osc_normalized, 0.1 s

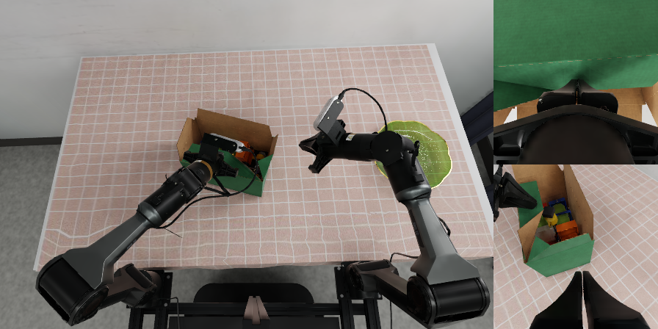R 305 -142 249, 38 58 -72, 83 -56 -1, 0. L 320 77 169, 59 -25 -76, 40 92 1, 0. Camera -6 1 915, 37 0 -93, -4 -100 -2

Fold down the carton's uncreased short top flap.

[0.000, 0.000, 0.000, 0.000, 0.000, 0.000, 1.00, 0.037, 0.077, 0.105, 0.011, 0.033, -0.004, 1.00]
